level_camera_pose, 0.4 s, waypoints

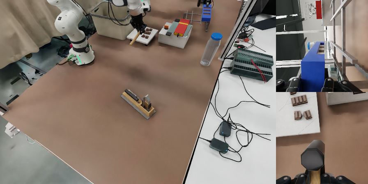R -5 635 1013, 14 97 22, 83 1 -56, 19. L 652 716 1528, -29 2 -96, 5 100 1, 33. Camera 851, -3 81 59, 100 3 0
R499659503514597522583501444019 L663679632471502404505600501033

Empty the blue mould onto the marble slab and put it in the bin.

R499659503514597521583500444000 L655661635458517411536593501001
